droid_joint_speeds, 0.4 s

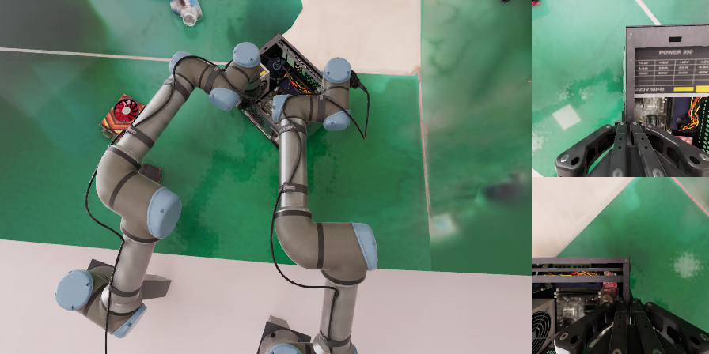R joints -73 -139 -47 -79 86 46, 841 -228 148, 11 -7 -99, -48 -88 1, 6. L joints -101 -139 -45 -87 89 -72, 765 42 151, 0 1 -100, 88 -48 0, 6. Camera 208 -202 1396, 25 8 -96, 32 -95 0

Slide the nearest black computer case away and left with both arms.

[0.00, 0.00, 0.01, -0.01, 0.00, 0.00, 0.49, 0.00, 0.01, -0.02, 0.02, 0.00, 0.00, 0.48]
